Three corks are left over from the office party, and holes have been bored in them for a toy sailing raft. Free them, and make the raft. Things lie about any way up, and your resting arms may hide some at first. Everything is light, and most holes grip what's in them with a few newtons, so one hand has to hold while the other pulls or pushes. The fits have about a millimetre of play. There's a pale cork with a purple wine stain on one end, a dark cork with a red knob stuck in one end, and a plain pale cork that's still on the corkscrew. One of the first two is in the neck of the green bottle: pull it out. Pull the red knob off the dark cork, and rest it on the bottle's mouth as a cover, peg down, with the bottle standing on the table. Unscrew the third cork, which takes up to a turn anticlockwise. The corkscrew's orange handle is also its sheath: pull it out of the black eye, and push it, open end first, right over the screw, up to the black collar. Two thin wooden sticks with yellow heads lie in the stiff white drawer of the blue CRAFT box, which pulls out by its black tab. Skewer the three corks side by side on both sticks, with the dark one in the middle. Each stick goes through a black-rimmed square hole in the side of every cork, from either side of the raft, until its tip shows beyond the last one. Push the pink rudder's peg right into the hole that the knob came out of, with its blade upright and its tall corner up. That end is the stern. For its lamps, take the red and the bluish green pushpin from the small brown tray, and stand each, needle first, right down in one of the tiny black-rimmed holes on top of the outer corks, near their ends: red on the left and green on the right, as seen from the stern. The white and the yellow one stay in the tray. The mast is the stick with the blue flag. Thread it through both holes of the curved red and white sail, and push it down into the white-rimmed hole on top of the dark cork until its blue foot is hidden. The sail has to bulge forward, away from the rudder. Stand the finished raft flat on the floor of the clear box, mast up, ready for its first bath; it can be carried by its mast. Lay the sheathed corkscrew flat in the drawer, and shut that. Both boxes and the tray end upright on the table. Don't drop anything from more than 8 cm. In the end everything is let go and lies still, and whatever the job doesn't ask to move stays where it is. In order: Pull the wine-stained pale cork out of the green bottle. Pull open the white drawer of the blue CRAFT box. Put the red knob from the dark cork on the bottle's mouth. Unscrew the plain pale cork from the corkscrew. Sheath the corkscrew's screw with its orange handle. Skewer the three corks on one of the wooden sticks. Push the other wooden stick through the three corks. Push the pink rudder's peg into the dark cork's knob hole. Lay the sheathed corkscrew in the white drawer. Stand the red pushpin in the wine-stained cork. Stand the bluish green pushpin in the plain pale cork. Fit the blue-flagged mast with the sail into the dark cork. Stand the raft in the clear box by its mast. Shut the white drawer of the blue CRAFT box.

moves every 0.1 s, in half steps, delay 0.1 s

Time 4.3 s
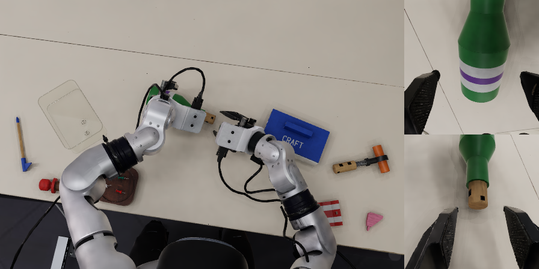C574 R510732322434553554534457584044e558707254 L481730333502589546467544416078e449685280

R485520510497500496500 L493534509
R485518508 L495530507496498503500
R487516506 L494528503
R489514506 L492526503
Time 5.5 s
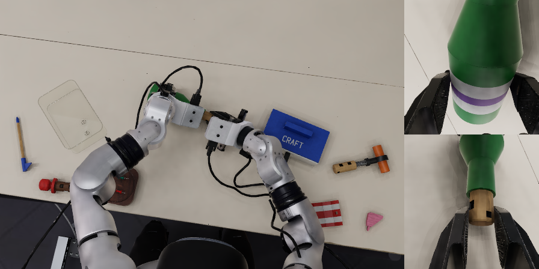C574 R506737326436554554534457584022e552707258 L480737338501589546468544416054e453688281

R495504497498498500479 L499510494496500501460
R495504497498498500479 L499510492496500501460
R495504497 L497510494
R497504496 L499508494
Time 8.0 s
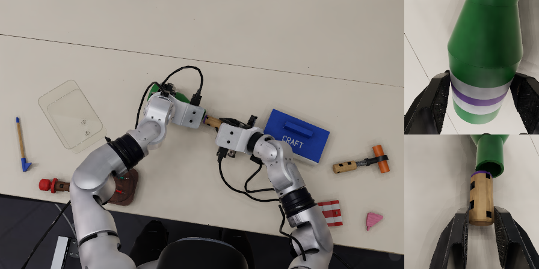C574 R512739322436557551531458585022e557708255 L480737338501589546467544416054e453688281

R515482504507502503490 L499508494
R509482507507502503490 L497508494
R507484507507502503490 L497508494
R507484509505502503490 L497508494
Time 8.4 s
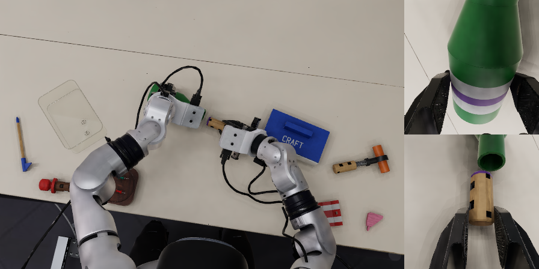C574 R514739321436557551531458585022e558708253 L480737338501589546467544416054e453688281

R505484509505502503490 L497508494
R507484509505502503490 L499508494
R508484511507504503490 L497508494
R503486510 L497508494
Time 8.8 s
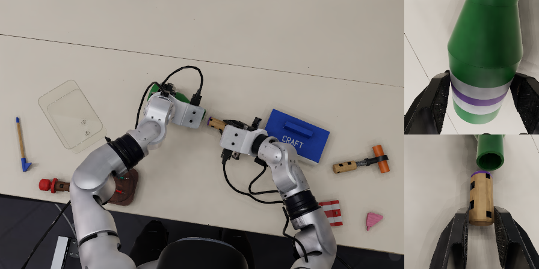C574 R514739322435556552532458585022e558708253 L480737338501589546467544416054e453688281

R501492506 L499508494
R500496502 L497508494
L497508494
L497508494
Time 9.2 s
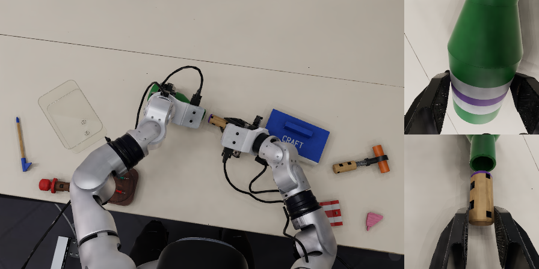C574 R514737322436555554533457584022e558708253 L480737338501589546467544416054e453688281

L497508494
L497508494
L497508494
R511490492494506503490 L499484494497498496490
R524478484491514507490 L499460494497496494490
R510474474486524512490 L506456497501490478490
R491476469482530515490 L515454508507484465490
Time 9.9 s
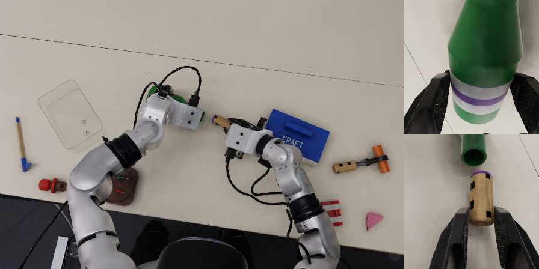C574 R517735321437555555539460583022e559708251 L479736336502590543470542414054e451688280

R471480466482534517490 L522460511508482456490
R462484461480534517490 L524462513507480454490
R451492459480534515490 L524464515509480454490
R447500459480534513490 L527464516509480454490
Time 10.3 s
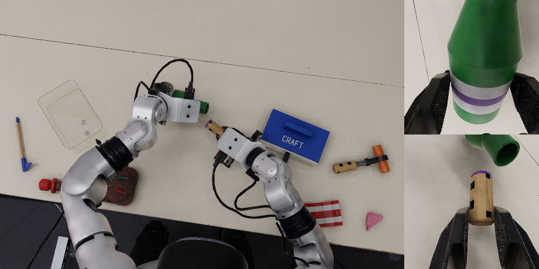C574 R511731315443554562558474577022e556713247 L482732336518587545490548413054e448689279

R447510459480534513490 L531462518510480456490
R447520459479534511490 L533462519510480456490
R457528468479534511490 L537466519509480454490
R466534475481534509490 L535470519509480454490
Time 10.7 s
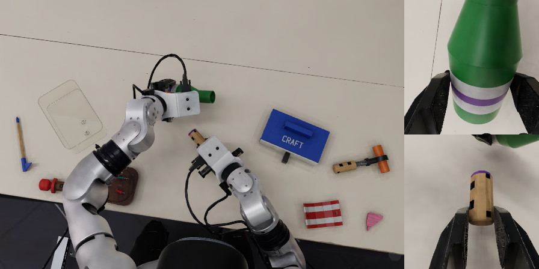C574 R501732308449556566575491565022e544718244 L487729338533580551513550414054e448693277

R481546483485526506490 L535470521509480454490
R490556489488520504490 L536468523510480456490
R493544495494508501490 L536472523510478456490
R490526498 L534474521510478456490
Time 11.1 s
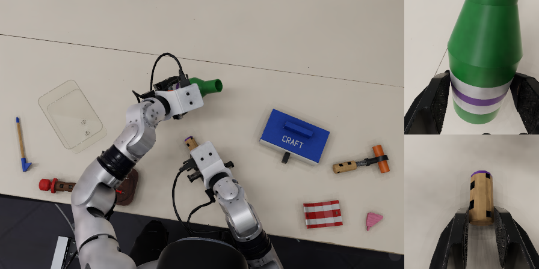C574 R498739306457559568585501553022e535721239 L493727340545568558536546418054e450698275

R490512498 L533478519510480456490
R491508493 L532476522510480456490
R491506491 L532476522512480456490
R491506491 L531478520512482456490
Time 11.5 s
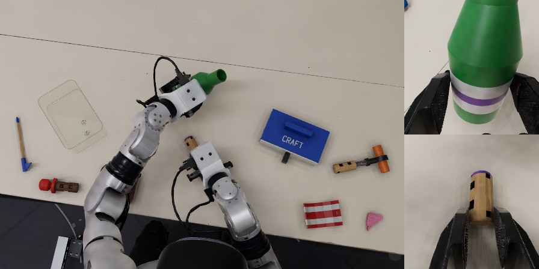C574 R498741307457559569586501552022e535721238 L499727342552555566557535426054e455704272

R491506491 L529484518510482456490
R491506491 L529484518510482456490
R493506493 L525486517512482456490
R493506493 L520488513512482456490
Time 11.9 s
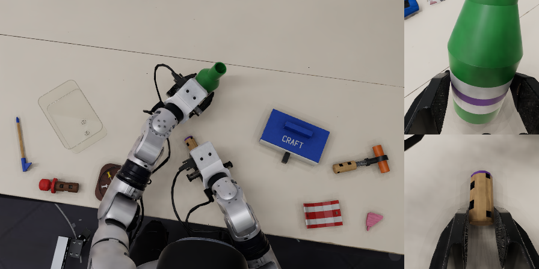C574 R498741307458559569586501552022e535721238 L504728345555540574573521435054e460709269

R495506493 L516490512512482456490
R497506494 L516490510512482456490
R497506494 L511494508511486466490
R497506494 L509496505509492478490
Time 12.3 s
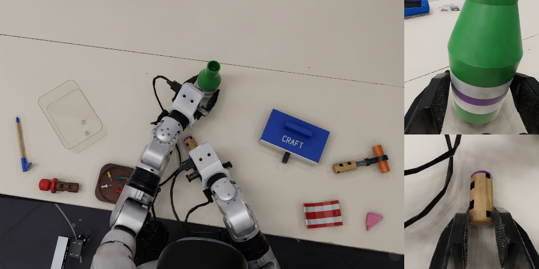C574 R498741307458558570586500552022e535721238 L506731346553524581583503445054e465712265

R499504496 L507496505508496487490
R499504496 L509496503508498489490
R499504496 L510494502509500491490
L512494502507502495490
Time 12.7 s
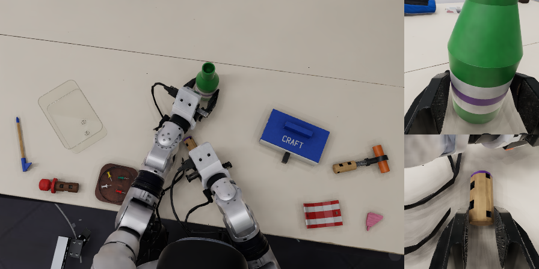C574 R498741306458558569585500552022e535721237 L505733346551518584586497449054e467712265

L512500500
L512500498
L512498498
L512498496
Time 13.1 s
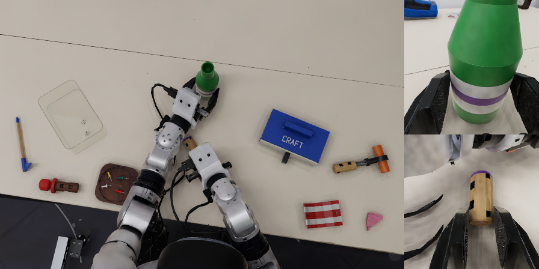C574 R497741306458558569585500552022e535721237 L505733347550515585586497449054e468712265

L512498496
L512498496
L512498496
L512498496
L508498497
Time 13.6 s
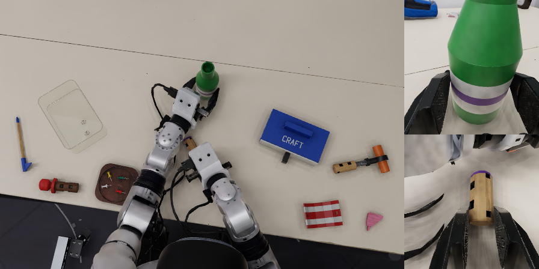C574 R497741306458558569585500552022e535721237 L505733347550515585586497450054e468712265

L506498499
L506498499
hold
hold
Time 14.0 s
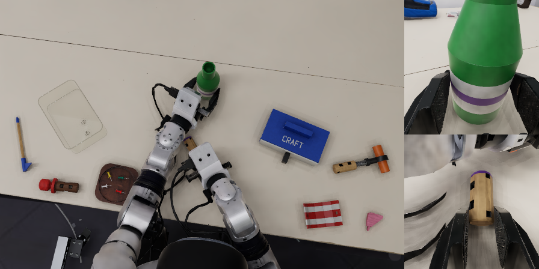C574 R497741306458558569585500552022e535721237 L506733347550515585586497449054e468712265

hold
R500502500500500500518 L500498500500500500524
R500502500500502500518 L500498500500500500524
R500498502502502500515 L500498500500500500520
R509498507 L496496503
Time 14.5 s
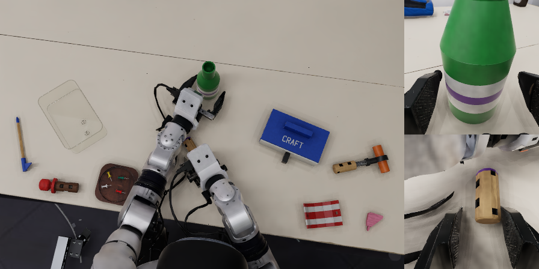C574 R496741305456559568584502554037e534721237 L507733346552516584585497448075e469712265

R509498509 L494496503
R509498509 L494498503
R509498507 L496498501
R507498507
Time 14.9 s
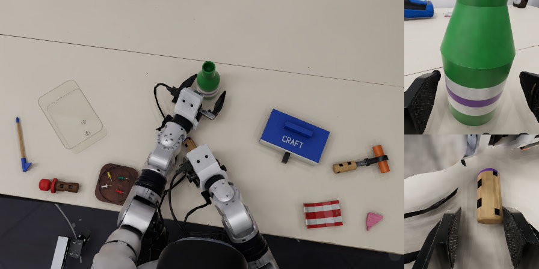C574 R496741305456559568585502553038e534721237 L507733347552516584585497448076e469712265

R505496505
R514476488
R524454470
R536436481500500500505 L485490478
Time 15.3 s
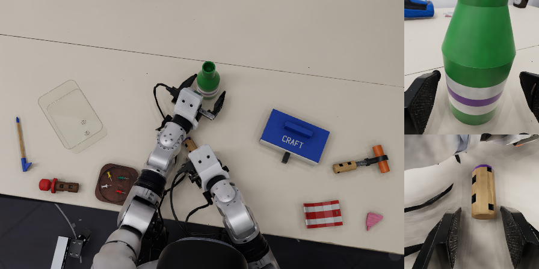C574 R499741304459561567586500552038e535721238 L507733347552516584585497448076e468712264

R535420505502498502505 L471480456
R543422520498496502508 L474466447500504500500
R546434523503494506506 L487458453502508500500
R529456516503496508500 L496470472502506500500
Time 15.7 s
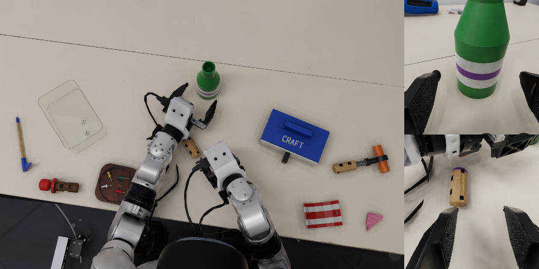C574 R508732304462565566586498551045e539719243 L501731340551517584586497448076e463716258

R503470510505496507500 L502484486
R486472502501498504500 L505496495
R501462508498498500500e557462546 L498496486498502500500
R527448516498500500508e582446559 L503496469495510505485
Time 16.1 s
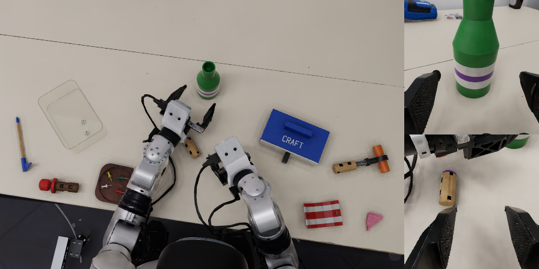C574 R512729305462565566586498551047e544717247 L501728337553517583585498447076e460717255

R537432515495496507508e589434555 L513492454491518509485
R547420517496496513505 L524490446489524510492
R524432515499496518500 L520492459493518507500
R525448519498504516507 L529498453491516507488
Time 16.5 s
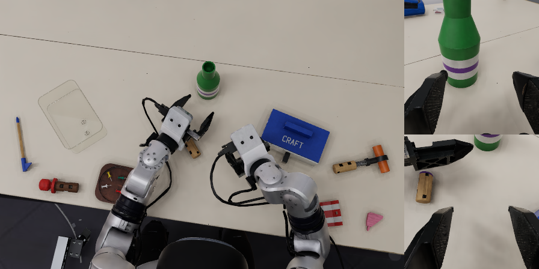C574 R521722308465569564586497551054e557708254 L502727330559523578580500440063e457718252

R542450526498512510507e537456517 L542500443491518509488
R555444530495514509500 L551500432490522512493
R553448531494518511506 L557502433490524512487
R549452531492522513506 L559506437488522512488
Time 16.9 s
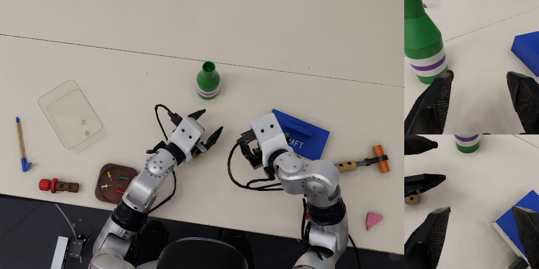C574 R531717312469572562589500545061e563701257 L510726321567530568571501430049e456718251

R551456531490526512500 L562508438488522512493
R551458529489528510507e535434507 L568508443488524512495
R551462529487528510506e533430505 L571514447488526514500
R540468526489526510500 L562516456488524514500
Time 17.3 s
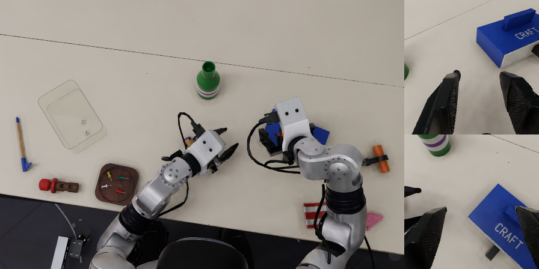C574 R543713316479577560595503530069e567692259 L521726311573539556561501421037e459718253

R534474527486526512506 L557526475488522514500
R545476528483530509506 L555534492488522512500
R551480527479536507509e488444526 L536530499491514507500
R548492521477536506506e482448527 L516518498494506503500
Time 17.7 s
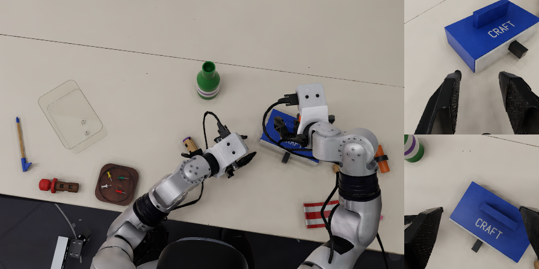C574 R552711319488584553599506513076e568682262 L530730308576548545550501413036e464716259

R539500516477538506500 L504504497
R530506514476538504500
R520516509478538503500
R511522506478538501500
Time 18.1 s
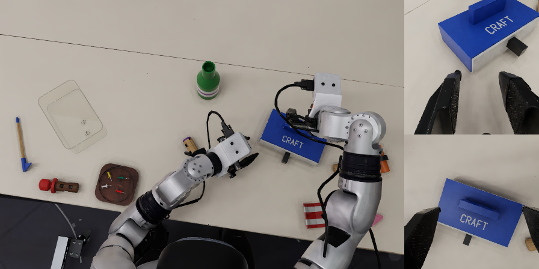C574 R559714320498593538599506491080e564676266 L531731307576549543549501413036e464715260

R500528502482536501500
R492522503486530502500
R488516504491526505500
R487510506497520505500
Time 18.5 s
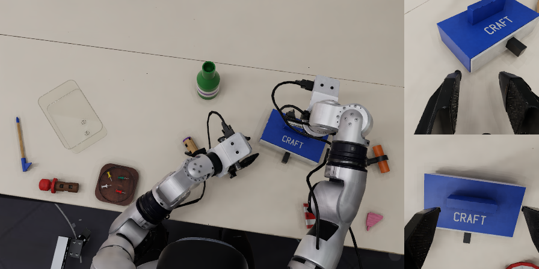C574 R560722317506597522596500472080e559676270 L532731307576549542548500413036e464715260

R487502510500516502500
R484498513505510503500
R482494515505508505500
R482496513505508505500
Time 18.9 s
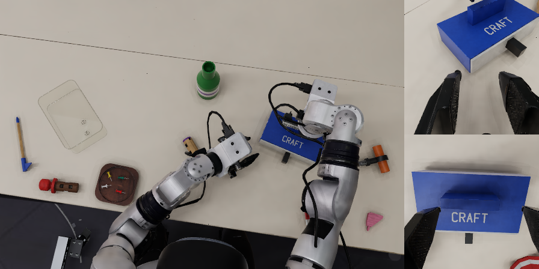C574 R560726316509598516594497465080e557678271 L532731307576549542548500413036e464715260

R484496515505510503500
R484496515505510503500
R484490516507506505500
R488488516507504505500e490504503
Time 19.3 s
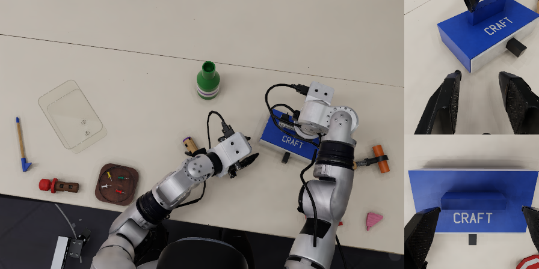C574 R559728315510599513592496462080e556680271 L532731307576549543549500413036e464715260

R488486516509502505500e492504503
R494484513509504503500
R494482517509504503500
R491480520509502505500
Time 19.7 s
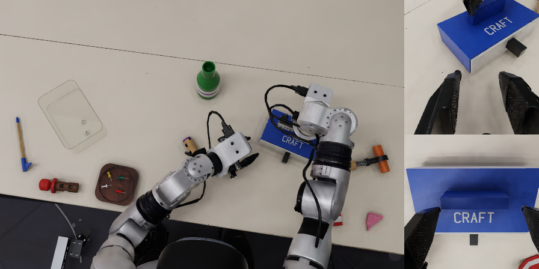C574 R558728315509599513592497461080e555682271 L532731307576549543549500413036e464715260

R494488513507502503500
R501494504
R499494504
R492496503
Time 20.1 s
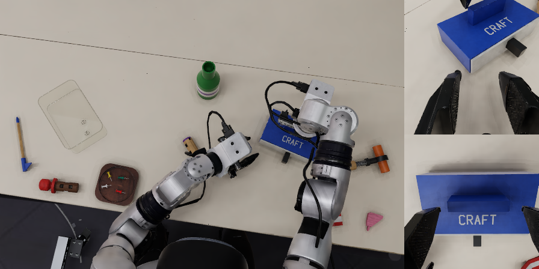C574 R558726317509598516592498460080e555681271 L532731307576549543548500413036e464715260

hold
hold
hold
hold
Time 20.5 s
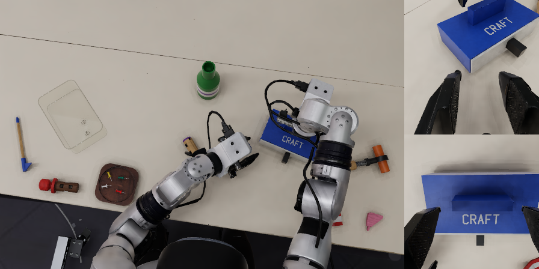C574 R557726317508598517592500460080e555681271 L532731307576549543548500413036e464715260

hold
hold
R502518500498500500500
R502528500
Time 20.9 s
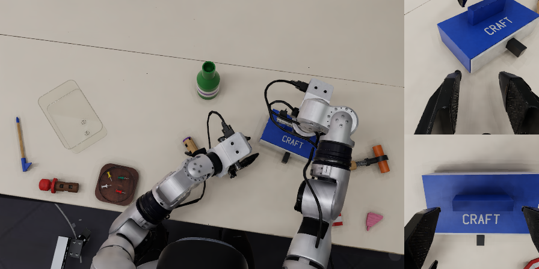C574 R556726317506598517592501461080e555681271 L532731307576549543548500413036e464715260

R512536496495500495500
R508528499
R512522496495500495500
R506510501
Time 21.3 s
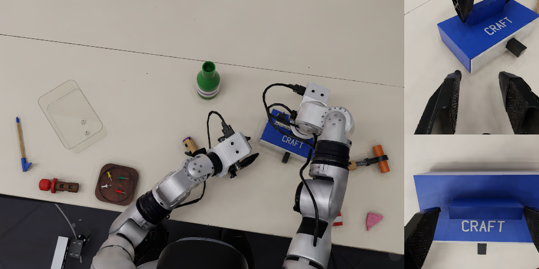C574 R556731317506599516592501461080e554681272 L532731307576549543548500413036e464715260

R508506499497500496460
R506502499499500496460
R506498501502500498460
R504498501502500498460
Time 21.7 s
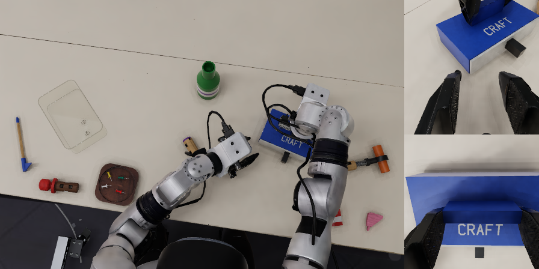C574 R557733317506599515592500461064e554680272 L532731307576549543548500413036e464715260

R504498501500500498460
R502498500500502498460
R504500501500516498490
R501498508502530500490
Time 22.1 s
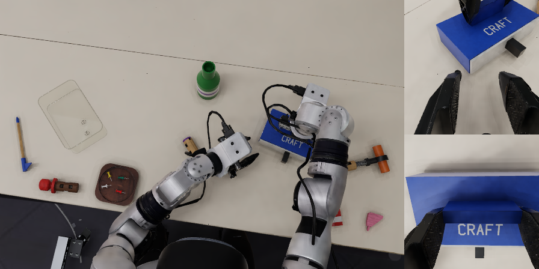C574 R557733317507599515592499460064e554681272 L532731307576549543548500413036e465715260

R497500509502542500490
R495500509500546502490
R495498509502546502490
R497500507500546502490
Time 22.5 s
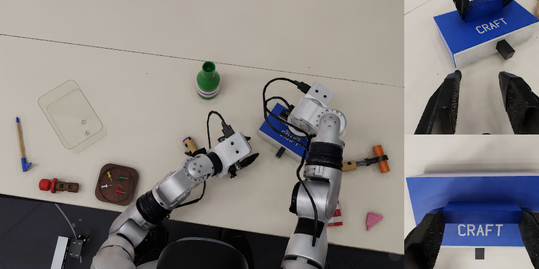C574 R557733318512598513580498440064e553684271 L532731307576549543548500413036e465715260

R497500509502546502490
R499500506500546502490
R501500506500544500490
R501500506500544500490e477506506
